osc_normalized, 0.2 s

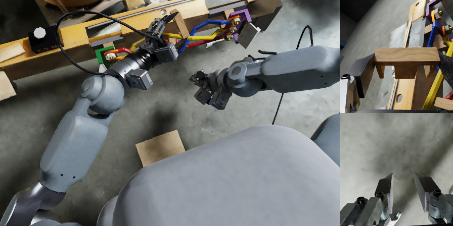R 358 -165 132, 37 30 -88, 64 59 48, 28. L 446 -140 427, 45 -85 -27, -70 -16 -70, 72. Camera 101 23 1206, 16 -6 -98, -35 -94 0

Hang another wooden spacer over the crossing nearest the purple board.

[0.000, 0.000, 0.000, 0.000, 0.000, 0.000, 0.45, 0.050, -0.149, 0.025, -0.063, 0.134, -0.049, 0.39]
